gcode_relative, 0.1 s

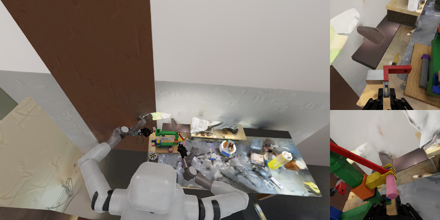R 482 -150 83, 95 24 -22, 9 -84 -54, 16. L 583 114 86, 37 -78 -50, -90 -44 1, 12. Camera -102 -39 1193, 65 4 -76, 8 -100 2

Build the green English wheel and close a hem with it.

T1 G91 G1 X0.0 Y0.0 Z0.0 A0.0 B0.0 C0.0 S15.6
T2 G91 G1 X0.0 Y0.0 Z0.0 A0.0 B0.0 C0.0 S0.0
